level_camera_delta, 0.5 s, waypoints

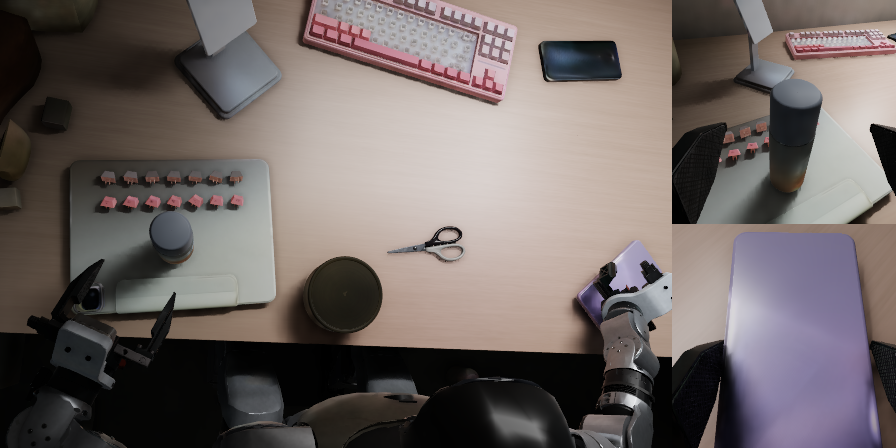R 704 857 56, 57 67 47, 62 2 -78, 79. L -70 680 37, 41 26 87, 91 -5 -41, 82. Camera 884, 22 96 16, 97 -23 0

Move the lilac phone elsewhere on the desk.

R511519490497500499503 L500500500
